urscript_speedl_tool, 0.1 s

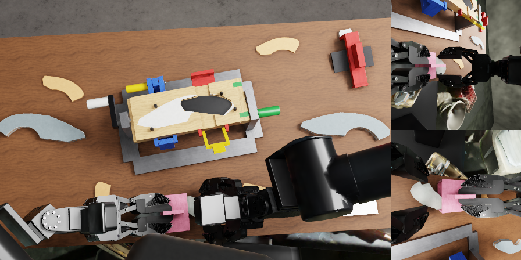R 19 1018 31, -51 86 -4, -9 -1 100, 54. L -59 969 28, 82 57 8, 10 0 -100, 7. Camera 1266, 0 98 20, 100 0 0

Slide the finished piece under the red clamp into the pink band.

speedl(in_tool([-0.006, 0.001, 0.021, 0.00, 0.00, 0.00]), a=5) # right
rq_move(124) # right
speedl(in_tool([0.000, 0.000, 0.000, 0.00, 0.00, 0.00]), a=5) # left
rq_move(241) # left
